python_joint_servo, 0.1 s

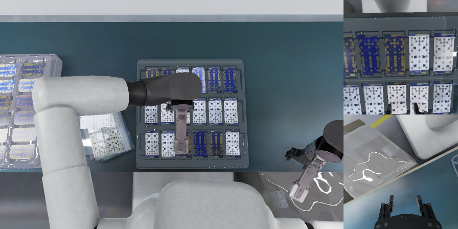R joints 66 93 -104 -127 -27 -21 65, 169 -344 79, -15 -1 -99, 49 87 -8, 49. L joints -86 15 120 -90 11 -9 -59, 346 28 46, 0 0 -100, -1 100 0, 49. Camera 131 55 1137, 18 0 -98, 0 -100 0
right.servo_j([1.159, 1.618, -1.812, -2.216, -0.470, -0.362, 1.132])
right.gripper.move(0.049)
left.servo_j([-1.494, 0.262, 2.090, -1.577, 0.195, -0.161, -1.022])
left.gripper.move(0.049)

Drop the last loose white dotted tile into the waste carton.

right.servo_j([1.177, 1.514, -1.794, -2.206, -0.487, -0.368, 1.152])
right.gripper.move(0.047)
left.servo_j([-1.524, 0.323, 2.096, -1.637, 0.197, -0.164, -1.024])
left.gripper.move(0.048)
